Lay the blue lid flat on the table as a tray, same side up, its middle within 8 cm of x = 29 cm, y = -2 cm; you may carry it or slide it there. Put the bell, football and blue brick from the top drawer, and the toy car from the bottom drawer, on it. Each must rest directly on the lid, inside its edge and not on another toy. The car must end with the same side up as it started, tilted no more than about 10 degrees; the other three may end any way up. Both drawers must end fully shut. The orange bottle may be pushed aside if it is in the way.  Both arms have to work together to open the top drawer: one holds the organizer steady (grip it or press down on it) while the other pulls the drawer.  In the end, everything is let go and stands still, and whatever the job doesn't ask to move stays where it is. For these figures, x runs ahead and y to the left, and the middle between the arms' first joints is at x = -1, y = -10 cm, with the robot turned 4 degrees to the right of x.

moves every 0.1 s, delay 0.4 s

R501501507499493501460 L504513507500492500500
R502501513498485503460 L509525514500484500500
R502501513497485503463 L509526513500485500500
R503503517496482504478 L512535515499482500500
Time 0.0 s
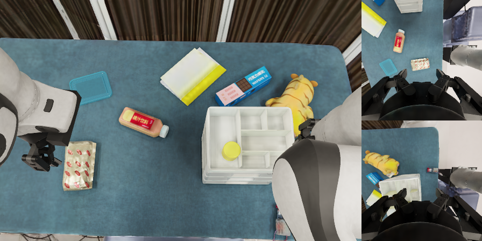C569 R561642276502600497491497400085e549557159 L436641289499600499490498400085e426556173

R503505518495479504493 L513539516498478499500
R504506521494475505500 L514544519498474499500
R505506522493474505500 L516548520498473499500
R504505518494481503500 L512539515498480500500
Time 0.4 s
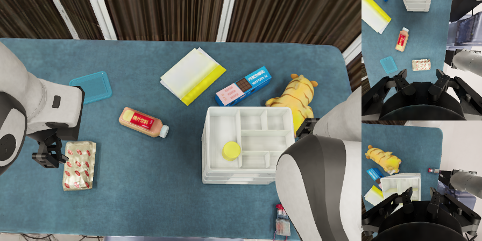C569 R561641278500600497502497400049e550556161 L438644292499600501501501400085e427555176

R505505519493481503500 L513539516498480499500
R505504520493479503500 L514540518498478499500
R504503515494482502500 L511532515499481499500
R505503516493480503500 L512534515498480499500
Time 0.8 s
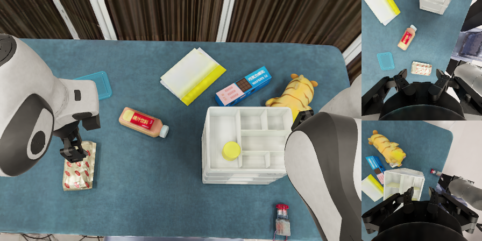C569 R562642282496600495523496403045e553553167 L442654297499600501524501403085e429552184

R505503515493478503500 L513535516498477499500
R505502516492475504500 L516539520499474499500
R505502517492473504500 L519544523499473499500
R504503513493480503500 L515535519498480498500
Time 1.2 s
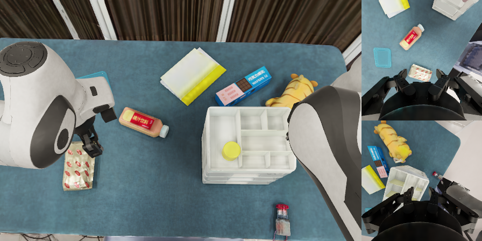C569 R562642287495599491540494409045e556551176 L445663301498600501542502409085e432549194

R504503515493480503500 L515538519498480498500
R504504517493478503500 L514540521498478498500
R504503513493482502500 L510532517498482499500
R505503516493481503500 L513535519498481500500
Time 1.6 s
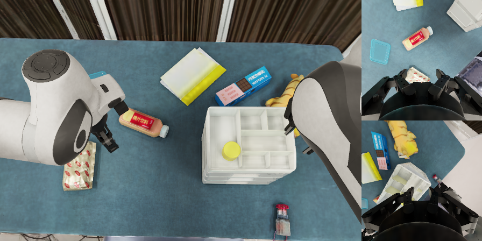C569 R563642291494599487560493420045e557549183 L450672305498600502562503422085e433549204

R505503519493479503500 L515537522499479500500
R506503519493476504500 L516543524499478500500
R505503519492474504500 L516549524499480500500
R504503514493480503500 L512542519498486500500
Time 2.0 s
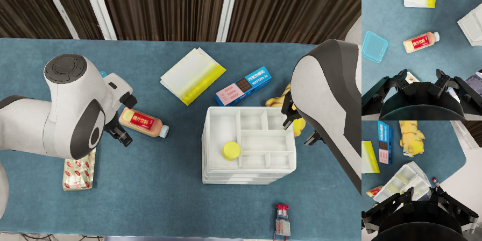C569 R564643295494598482574493433045e557549191 L454681309500600501576501435085e434549217

R504503515493480503500 L509546514498492500500
R505502516493479503500 L506548510498496500500
R505502513494483503500 L503539507
R506502516493481503500 L498539501
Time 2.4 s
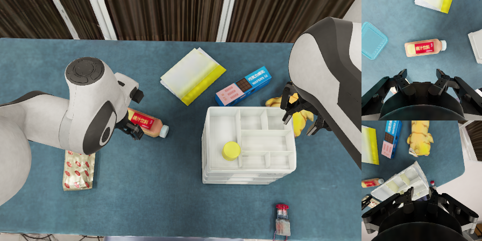C569 R565643300495597478587493451045e557548199 L458691315499600502588502452085e434551229

R507503518493478503500 L494539497
R506502519492475504500 L499537502
R505503521492473504500 L504536506
R505503516493480502500 L511524512
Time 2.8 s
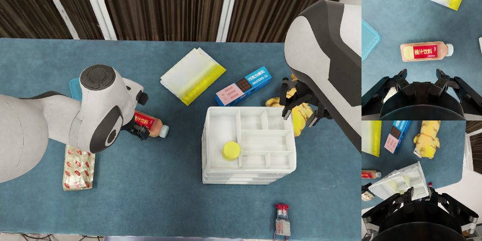C569 R566643304496596474595495469045e557549207 L459703316499600500590501456085e433556242

R504503510495488501500 L516512518500501500500
R504502505496493499500 L520506526500508500500
R504500500496496499500 L521504530500515501500
R504499498496497499500 L523510532499521501500
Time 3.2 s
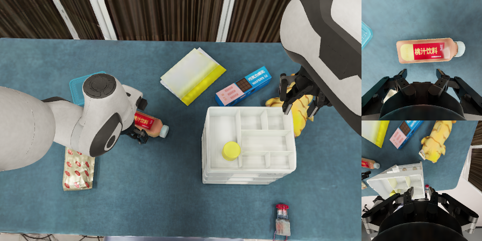C569 R567643309498595470599499490045e556550213 L458710316499600500590501457085e433559248

R504499498496497499500 L526516533498523501500
R504501500497498499500 L528511533498521500500
R503502501 L529505533498519500500
R502503502 L518498520498514500500
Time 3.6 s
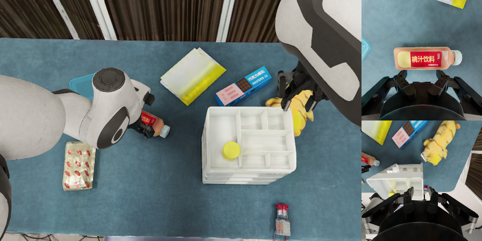C569 R567643310499595468600499496045e555551217 L464710324499600502585501448085e434562253

R501502501 L505494507499509501500
L498489491499505501500
L495483479499503501500
R500498499 L491469480
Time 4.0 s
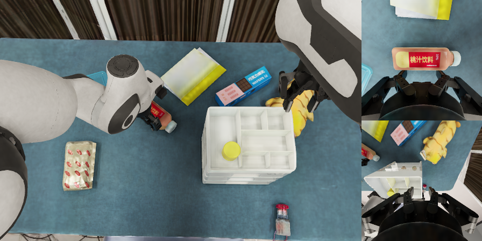C569 R568643310500594466600499497045e555551218 L470711331500600501575501434085e435565257

R500498499 L487456484
R500499499 L484451489
R499499498 L477460501498495501500
R499499498 L472473511498489501500
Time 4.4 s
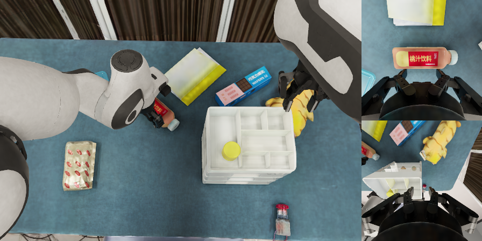C569 R568644311501594465600498498045e555552219 L472709332500600502572501431085e435565257

R499499498 L469491520498484500500
R499499498 L468504528498481499500
R499499498 L473510528498481499500
R499499498 L475513531497481499500
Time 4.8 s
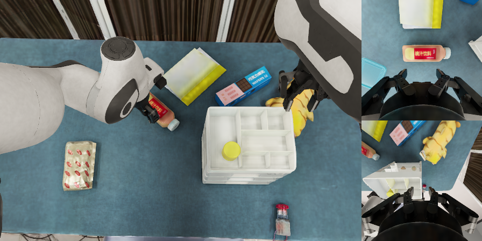C569 R568644311501594465600498498045e555552219 L468696333499600502573502432085e434560249

R499499498 L475514534497480498500
L475514535497481498500
L472513536497480498500
L470512536497480498500
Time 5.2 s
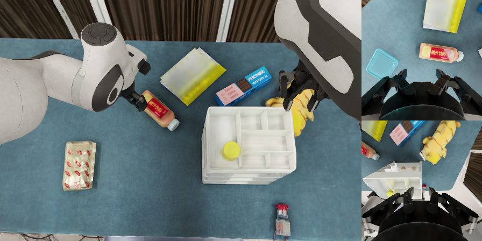C569 R568644311501594465600498498045e555552219 L458693340498600503583503445085e432560249

R500501499 L471511534497480498500
R500502499 L470511535497480498500
R500502499 L470511535497480499500
R500502499 L471511534497480499500
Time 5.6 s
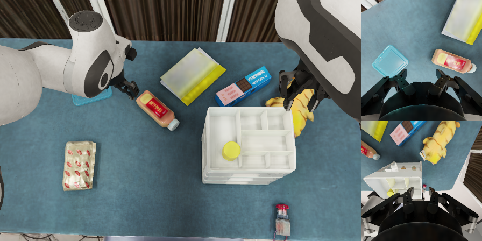C569 R568643311501594466600498498045e555552219 L448695351498600503593503463085e429564256

L471511534498480498500
L470511535498480498500
L471511534498481498500
L470511535498480498500
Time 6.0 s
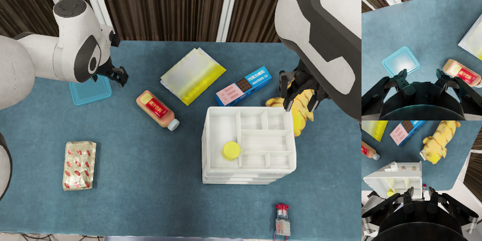C569 R568643311501594465600499498045e555552219 L439696360498600502598502479085e427568261

L470512536498480498500
L472512534498481498500
L481511526498486498500
L484510521498488498500
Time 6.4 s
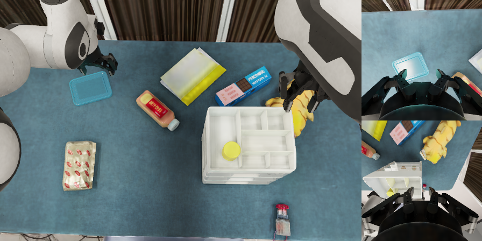C569 R568644310501594465600499498045e555552219 L429696369498600502600502497085e426573266

L486509516498489498500
L486507514498489498500
L486506512498490499500
L487506511498492499500
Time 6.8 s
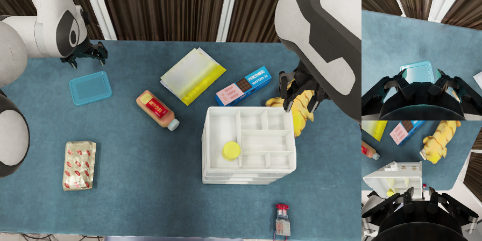C569 R568643310500594465600499498045e555552219 L421697378498600502599502513085e424579271

L490506509498493498500
L492507508498494498500
L492507507498494498500
L492507507498494498500
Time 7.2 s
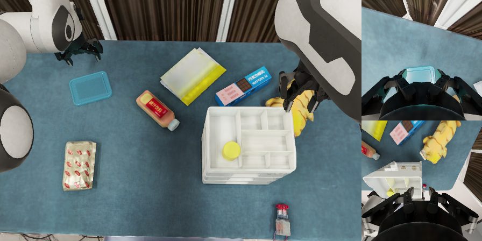C569 R568644310500594465600499498045e555552219 L416698381498600501598502522085e423582273

L493507507498494498500
L495507505498495498500
L498507504498496498500
L500507503499497498500
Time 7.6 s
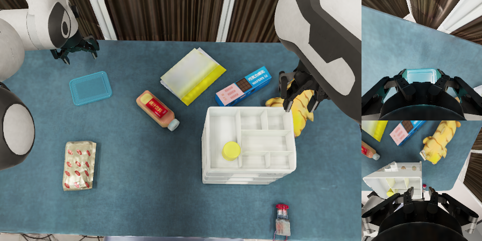C569 R568644310501594466600499498045e555552219 L413698383498600501597502526085e422583275

L501506502499498498500
L501506502
L501506502
L500506501
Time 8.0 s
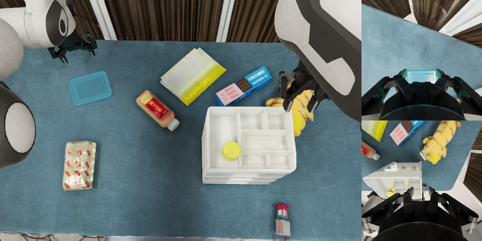C569 R568644310501594466600499498045e555552219 L412698384498600501596502529085e422585275

L499505501
L499503501
hold
hold
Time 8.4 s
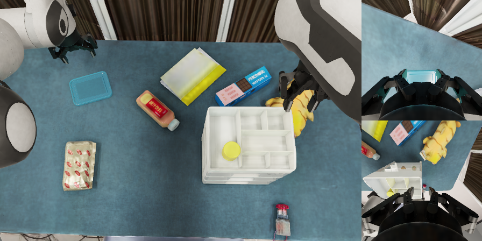C569 R568644310501594466600499498045e555552219 L412699384499600500595501530085e421585276

L501498500
L501498499
L501499499
L501499498
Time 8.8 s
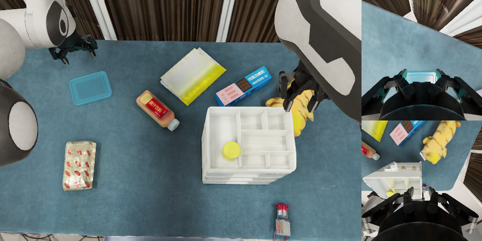C569 R568644310501594466600499498045e555552219 L412700385500600500595500530085e421587277

L501499498
L501499498
L501499498
L499512497500499500500
L498524496
L497524496
L496528498500498501500
L494528499
L495521501
L495520503
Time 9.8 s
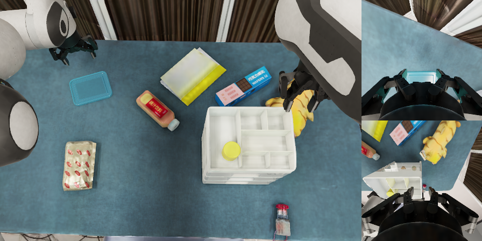C569 R568644310501594466600499498045e555552219 L412702384500600499595500531085e421587277

L496518504
L496514505
L497513505
L497512506
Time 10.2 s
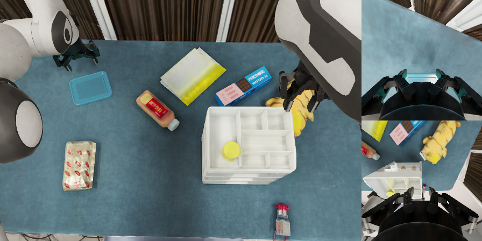C569 R568644310501594466600499497045e555552219 L411709383500600497595501532085e421590279

L497511506
L497510506
L497510506
L497510507
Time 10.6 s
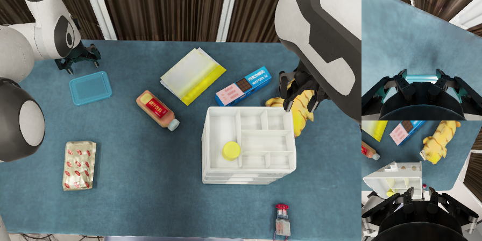C569 R568644310501594466600499497045e555552219 L411712382500600497595501532085e421592280

L497510505
L497511504
L497509504
L497507504
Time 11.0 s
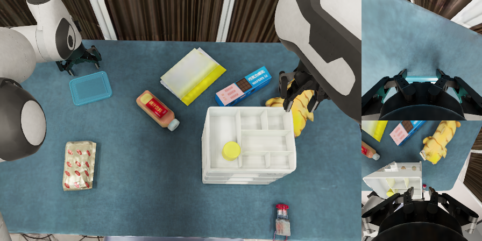C569 R568644310501594466600499497045e555552219 L411714382500600497595501532085e421593280

L497505504
L497505504
L497505504
L497505504
